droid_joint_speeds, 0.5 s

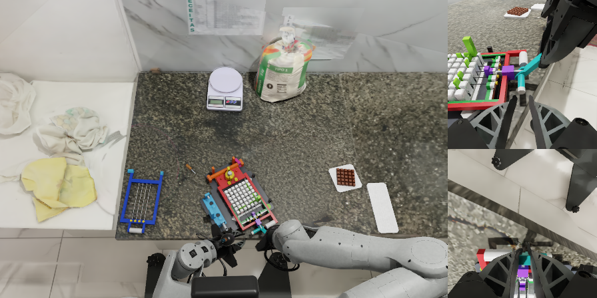R joints 17 -23 -52 -136 -70 -27 42, 296 -166 52, 30 15 -94, -49 87 -2, 12. L joints 116 -87 -69 -124 33 30 -51, 293 -81 58, 41 -72 -55, -88 -47 -5, 20. Camera 8 12 1236, 47 -2 -88, -2 -100 2

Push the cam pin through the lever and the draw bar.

[-0.07, -0.03, -0.03, 0.04, -0.07, 0.07, -0.02, 1.00, 0.00, 0.00, 0.00, 0.00, 0.00, 0.00, 0.00, 0.76]
